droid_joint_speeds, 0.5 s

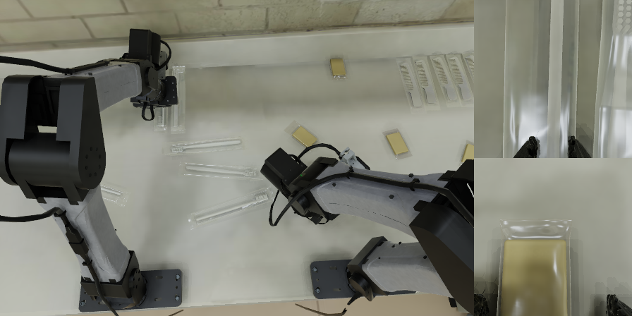R joints 40 84 27 -37 38 95, 193 -206 17, 36 -51 -78, -82 -58 0, 62. L joints -7 117 72 -21 -4 -7, 454 187 17, 41 1 -91, 2 -100 0, 17. Camera -12 7 702, 39 0 -92, -5 -100 -2

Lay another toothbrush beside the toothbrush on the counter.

[0.00, -0.01, 0.00, 0.00, 0.00, -0.01, 0.34, 0.00, 0.00, 0.00, 0.00, 0.00, 0.00, 1.00]
